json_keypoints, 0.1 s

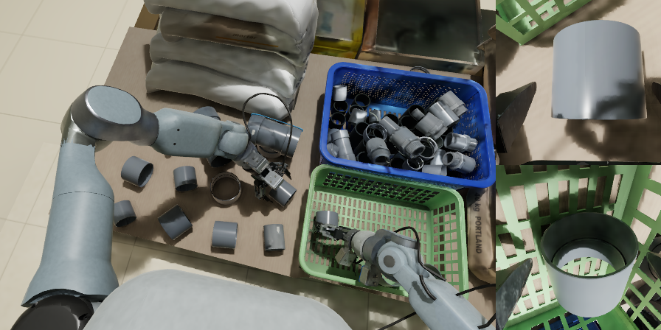R 331 -221 40, 38 41 -83, -9 91 41, 98. L 418 -62 40, -14 -58 -80, -84 49 -21, 96. Camera 107 -6 1026, 36 7 -93, 18 -98 0
{"right": {"points": [285.7, -270.9, 139.4, 336.6, -274.9, 15.9, 326.1, -168.1, 64.2]}, "left": {"points": [434.9, 7.6, 136.1, 369.0, -33.7, 27.8, 467.0, -90.9, 52.2]}}

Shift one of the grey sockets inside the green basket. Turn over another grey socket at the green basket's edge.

{"right": {"points": [287.1, -270.5, 137.6, 336.3, -256.6, 22.1, 329.3, -185.5, 54.3]}, "left": {"points": [433.8, 6.9, 132.8, 382.3, -43.1, 28.3, 451.6, -83.3, 45.5]}}
